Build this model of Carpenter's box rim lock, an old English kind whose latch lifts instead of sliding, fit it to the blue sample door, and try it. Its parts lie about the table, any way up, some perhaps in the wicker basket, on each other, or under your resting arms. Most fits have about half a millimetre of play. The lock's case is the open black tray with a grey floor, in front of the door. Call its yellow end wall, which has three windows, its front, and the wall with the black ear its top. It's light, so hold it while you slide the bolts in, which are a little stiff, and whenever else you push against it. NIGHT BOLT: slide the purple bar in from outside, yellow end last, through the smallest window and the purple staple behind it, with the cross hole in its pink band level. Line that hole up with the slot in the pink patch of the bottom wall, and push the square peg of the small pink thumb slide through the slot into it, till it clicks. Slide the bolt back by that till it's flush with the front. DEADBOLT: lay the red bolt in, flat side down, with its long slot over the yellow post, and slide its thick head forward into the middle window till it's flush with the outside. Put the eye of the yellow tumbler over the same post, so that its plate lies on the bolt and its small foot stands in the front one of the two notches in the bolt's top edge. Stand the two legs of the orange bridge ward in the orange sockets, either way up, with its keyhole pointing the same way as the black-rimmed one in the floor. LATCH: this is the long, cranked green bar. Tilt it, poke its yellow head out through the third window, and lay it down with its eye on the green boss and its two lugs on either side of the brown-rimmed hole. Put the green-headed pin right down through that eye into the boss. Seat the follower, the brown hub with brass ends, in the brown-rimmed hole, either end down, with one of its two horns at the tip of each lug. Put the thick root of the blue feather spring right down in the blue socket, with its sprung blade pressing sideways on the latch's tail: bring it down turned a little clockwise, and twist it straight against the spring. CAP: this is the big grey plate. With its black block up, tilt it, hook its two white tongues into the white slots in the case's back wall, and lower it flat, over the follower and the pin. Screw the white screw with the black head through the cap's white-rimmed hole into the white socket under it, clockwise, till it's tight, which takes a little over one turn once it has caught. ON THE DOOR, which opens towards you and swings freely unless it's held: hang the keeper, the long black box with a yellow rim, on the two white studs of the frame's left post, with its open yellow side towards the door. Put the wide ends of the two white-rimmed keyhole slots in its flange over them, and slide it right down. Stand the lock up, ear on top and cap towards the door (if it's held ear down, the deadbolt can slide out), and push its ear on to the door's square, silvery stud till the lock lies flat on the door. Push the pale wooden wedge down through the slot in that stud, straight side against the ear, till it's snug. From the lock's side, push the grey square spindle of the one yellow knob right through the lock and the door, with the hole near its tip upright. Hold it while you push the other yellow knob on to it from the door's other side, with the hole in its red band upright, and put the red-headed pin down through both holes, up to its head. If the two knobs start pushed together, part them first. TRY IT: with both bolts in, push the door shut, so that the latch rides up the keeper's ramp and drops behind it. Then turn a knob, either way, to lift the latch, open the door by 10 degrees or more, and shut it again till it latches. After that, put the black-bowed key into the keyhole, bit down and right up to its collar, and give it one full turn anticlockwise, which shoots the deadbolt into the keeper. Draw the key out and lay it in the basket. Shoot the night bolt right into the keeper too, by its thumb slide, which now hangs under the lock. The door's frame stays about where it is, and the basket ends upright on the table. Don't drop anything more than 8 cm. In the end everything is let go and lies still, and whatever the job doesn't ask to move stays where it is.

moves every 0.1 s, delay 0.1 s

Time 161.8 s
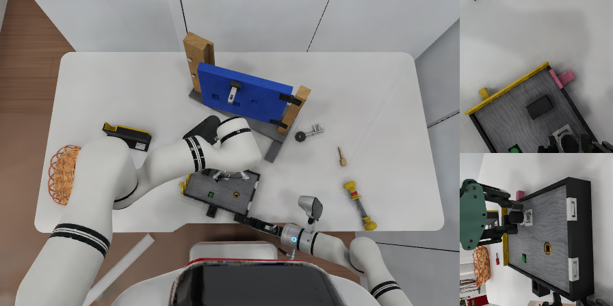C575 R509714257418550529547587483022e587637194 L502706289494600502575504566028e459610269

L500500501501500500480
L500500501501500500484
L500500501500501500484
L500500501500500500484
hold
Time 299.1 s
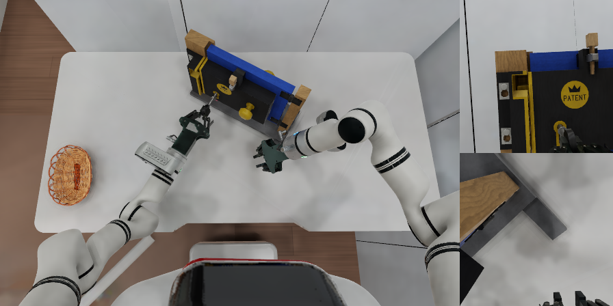C575 R523696295454589500529515406020e591624252 L489685330550502586586499450008e433639234

hold
L501500502
L502500505
L503500505
L503499505
L502500504
L502500504
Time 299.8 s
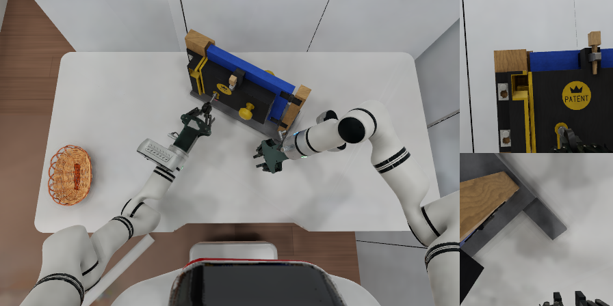C575 R523696295454589500529515406020e591624252 L490685332550502586586500450008e435639235

L503500504
L502499503
L501499502
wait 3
L501499501491500484493
L501499500482499468493
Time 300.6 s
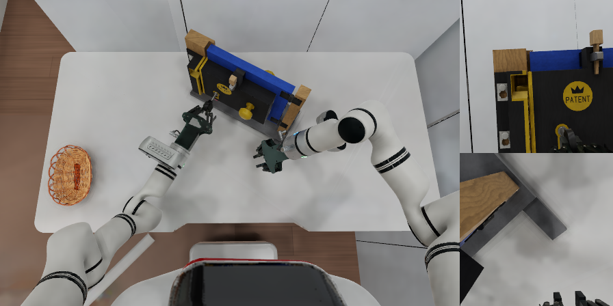C575 R523696295454589500529515406020e591624252 L491685334551502586586493450008e436639237

L501499500478499460493
L501499500476499455493
L501498500476499455493
L501498500476499455493
L501498500476499455493
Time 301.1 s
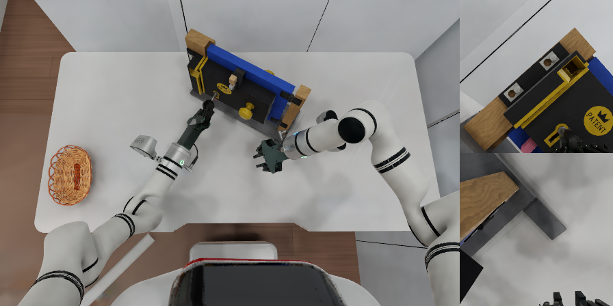C575 R523696295454589500529515406020e591624252 L492684334550502586547416474008e435638237

L500498500476499455493
L500498500476499455493
L500498501476499455493
L499498501476499455493
L499498501476499455493
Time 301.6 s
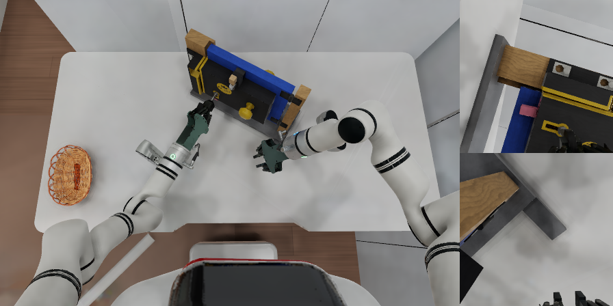C575 R523696295454589500529515406020e591624252 L492683334550502587463410523008e433637238

L499498501476499455493
L499498501476499455493e497500498
L499499501476499455493e498501498
L499499501476499455493
L499499501476499455493
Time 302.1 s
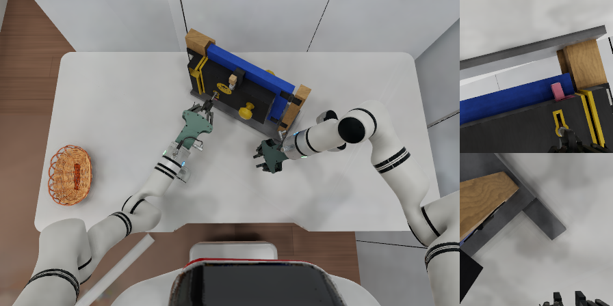C575 R523696295454589500529515406020e591624252 L491683334550502587414491550008e432637238

L498500501476500456493
L498500501476500456493
L499500501477499456493
L499501501476498455493e505503498
L500501500476499455493
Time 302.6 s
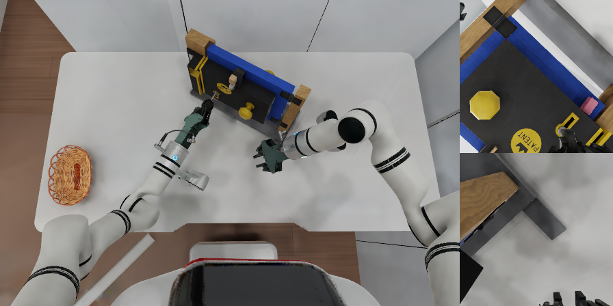C575 R523696295454589500529515406020e591624252 L490683334551502586447580529008e433636240

L500501500476499455493
L500501500476499455493
L500501500476499455493
L501501500476499456493
L501501500476499455493
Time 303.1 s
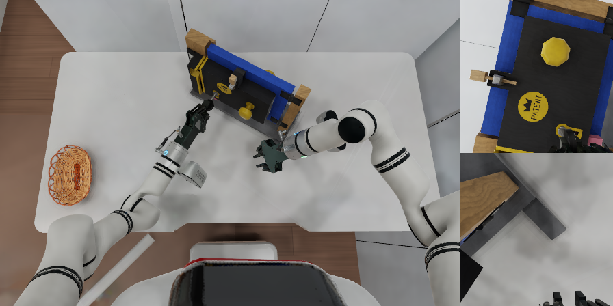C575 R523696295454589500529515406020e591624252 L490684334551502586530593480008e435637240

L501501499476499455493e504503496
L502501499476499456493e502503495
L501501499476499455493
L501500499480499463493
L502500499484499471493
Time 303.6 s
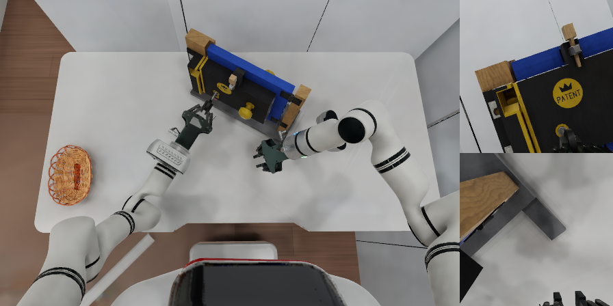C575 R523696295454589500529515406020e591624252 L491684334550502586584521450008e436637239

L501500499492500485493
hold
hold
hold
hold
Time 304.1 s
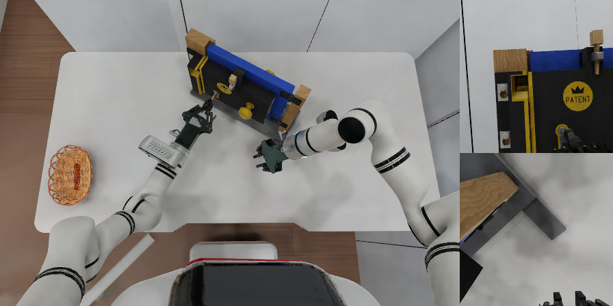C575 R523696295454589500529515406020e591624252 L491684334550502586586500450008e435637239

L499500498
L498500496
L498500495
L497500495
L497500495499500499493
L497500495
L498500497
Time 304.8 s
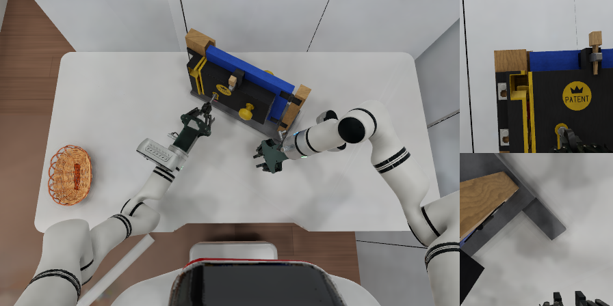C575 R523696295454589500529515406020e591624252 L490684332551502586586499449008e433637238

hold
hold
hold
L498500497
L497500494
L496500492
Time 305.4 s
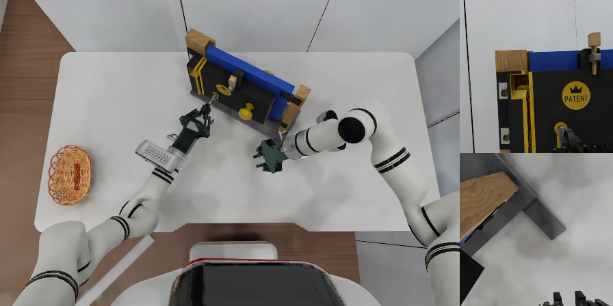C575 R523696295454589500529515406020e591624252 L489684331551502586586499449008e431637237

L495500492
L495500492
L495500492
L496500493
L497500495
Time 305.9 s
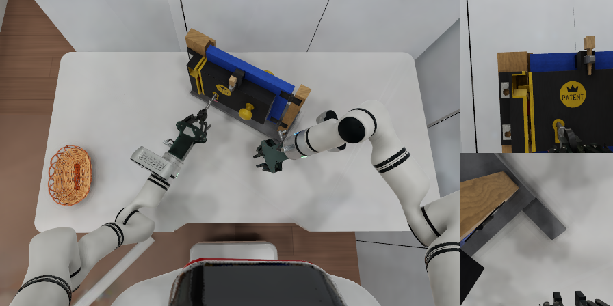C575 R523696295454589500529515406020e591624252 L487684327551502586586499449008e428637234

L497500495
L497501495e498502491
L497501495e499502491
L498502495
L498501496
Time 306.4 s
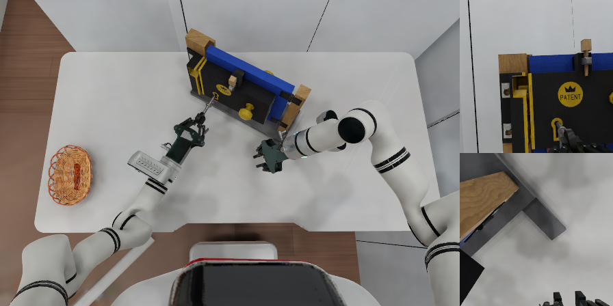C575 R523696295454589500529515406020e591624252 L486684324551502586586499449008e426637231

L497501498
hold
hold
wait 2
L481502491498496501493
L462504483496493501493
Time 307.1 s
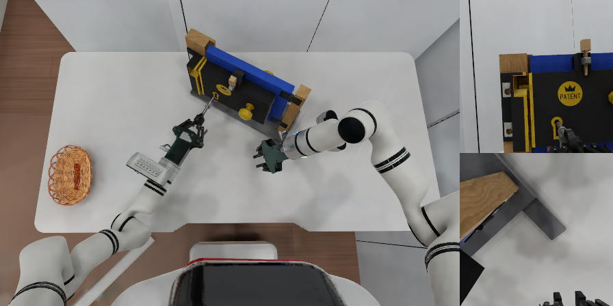C575 R523696295454589500529515406020e591624252 L485684323550502586586499450008e424637229

L441508478493490501493
L435508475492489502493
L432508472491488503493
L432508472491488503493
L433508471492489502493
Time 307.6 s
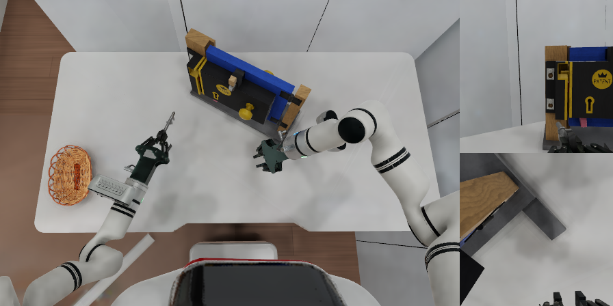C575 R523696295454589500529515406020e591624252 L457686311535514593594496466008e408630213

L433507471492489502493e484479464
L434506472492489502493e487478465
L436507470492489503493
L437507470492490503493
L436506471492489502493
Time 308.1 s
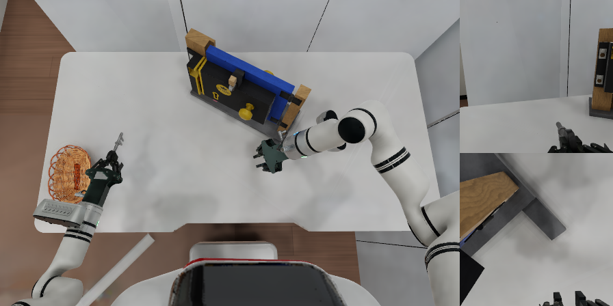C575 R523696295454589500529515406020e591624252 L423689298516528595599496485008e399619198

L436504472492489502493
L439504473492490502493
L451505479494492502493
L463507484496494502493e500495493
L478514490498496501493e505507497
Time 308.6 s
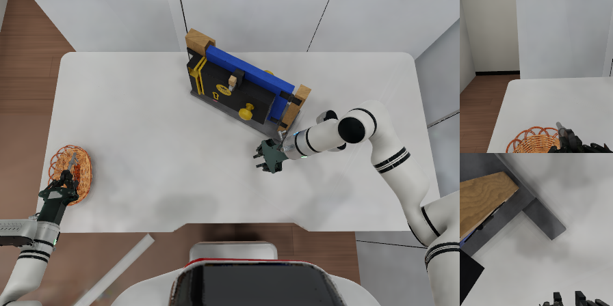C575 R523696295454589500529515406020e591624252 L395692286499540592600498502008e395609193

L487521493
L498524499
L501524503
L504520503
L503514503
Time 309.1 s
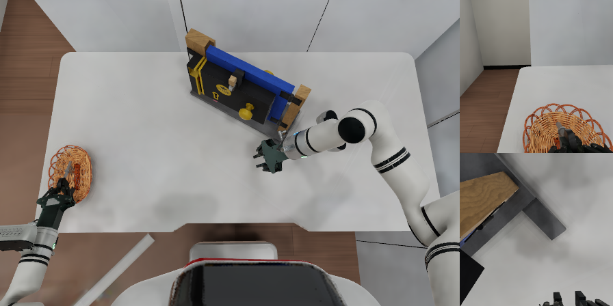C575 R523696295454589500529515406020e591624252 L389703283496541591600499505008e399617195

L502506503
L502502502
hold
hold
hold
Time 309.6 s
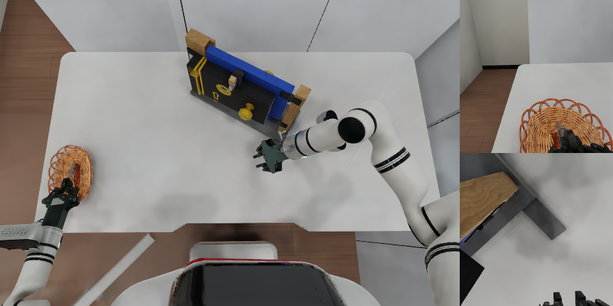C575 R523696295454589500529515406020e591624252 L390705284496541591600498505008e401620197

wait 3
L499500500499500501525
L500500500499500501525
L499499500500499500519
hold
hold
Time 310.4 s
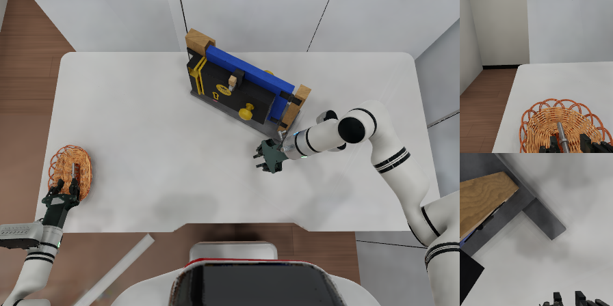C575 R523696295454589500529515406020e591624252 L390705284496541591600499505031e400619197

hold
hold
L500487494
L500474489
L498476488
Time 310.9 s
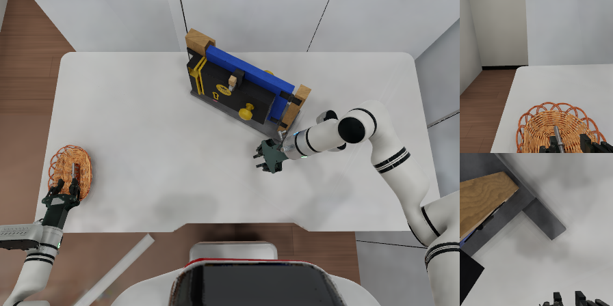C575 R523696295454589500529515406020e591624252 L391701283497541591600499504031e399617195

L500483491499500500500
L510491501499502500500
L515495508499503501500
L531499519499505500500
L542502527499507500500
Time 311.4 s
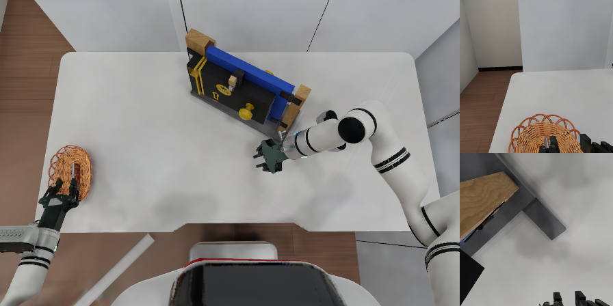C575 R523696295454589500529515406020e591624252 L396695283499542591600500501031e397611191

L552502534499508499500
L554502536499508499500e511520505
L555502536499508499500e515524506
L557504534499509499500
L557503535499508498500
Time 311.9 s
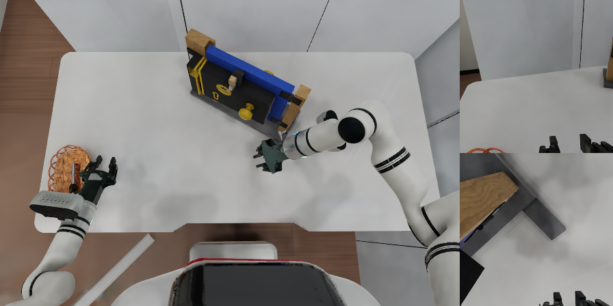C575 R523696295454589500529515406020e591624252 L422696300512544589599502486031e402619193

L557501536499508499500
L559502536498508498500
L560502535498508497500
L561502534498508497500
L561504534498509498500
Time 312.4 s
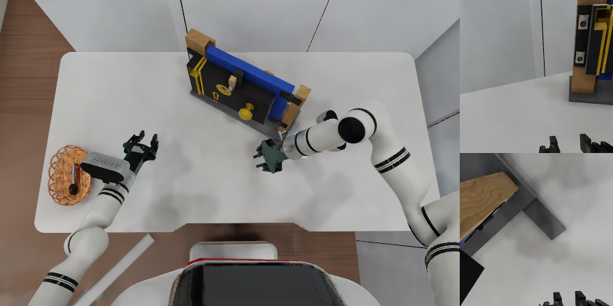C575 R523696295454589500529515406020e591624252 L450697317524547585596502472031e418635200

L563503534499509498500e534518537
L561501536499510500500
L558500536499510501500
L559499535500509500500
L550498528500508500500
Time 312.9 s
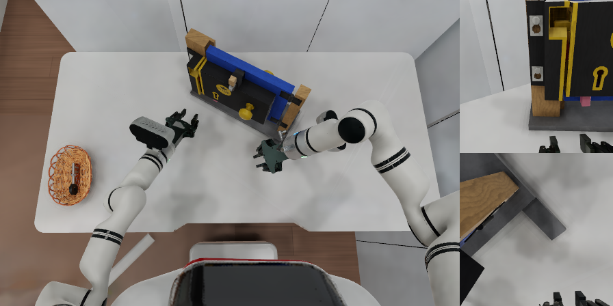C575 R523696295454589500529515406020e591624252 L479700334537550579591500458031e436643218

L539497523500506500500e504493537
L520498513500503500500e498495522
L505497505502503502500
L498500501
hold
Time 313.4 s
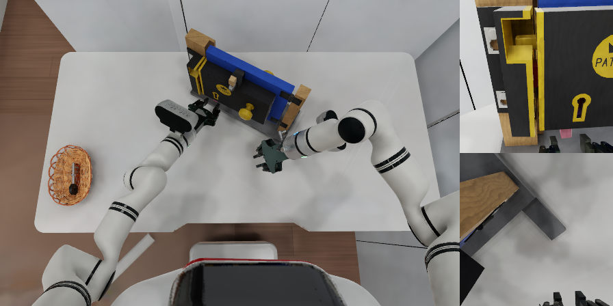C575 R523696295454589500529515406020e591624252 L492699341543549576587499451031e438641231

hold
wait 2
L503504505
L506508510499500499500
L507505512
L505503513
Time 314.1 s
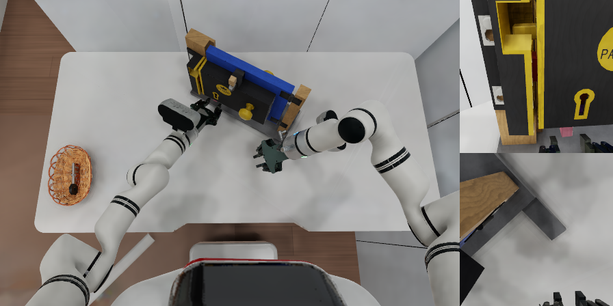C575 R523696295454589500529515406020e591624252 L493702343543550575587499451031e438639235

L505503510
L502501510
L501499507500500500469
L499498504500500500469
L499499501500500499482
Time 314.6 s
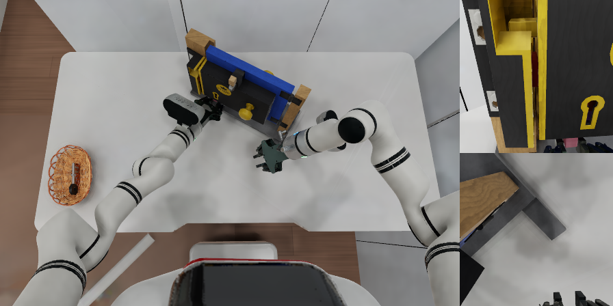C575 R523696295454589500529515406020e591624252 L496704346543550575587498451016e437635244

L499500500500500500488
L498500501500500501488
L500500499499499499488
hold
hold
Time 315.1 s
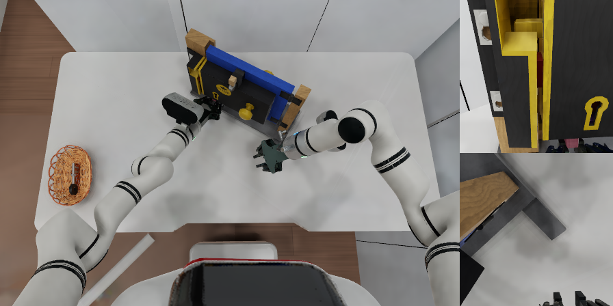C575 R523696295454589500529515406020e591624252 L495704346543550575587498451013e437635244

Le498498502
Le498498502
hold
hold
hold
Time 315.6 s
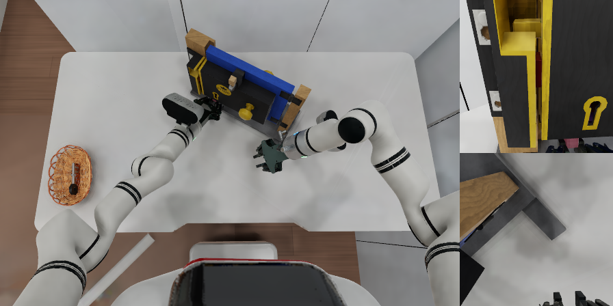C575 R523696295454589500529515406020e591624252 L495704346543550575587498451013e437635244

hold
hold
hold
hold
hold
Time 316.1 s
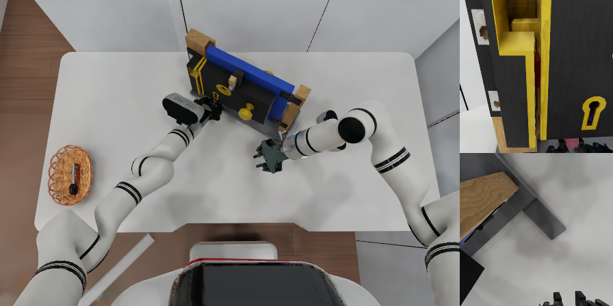C575 R523696295454589500529515406020e591624252 L495704346543550575587498451013e437635244

L499500503
L498500505
L496500505
L493500505
L492500505
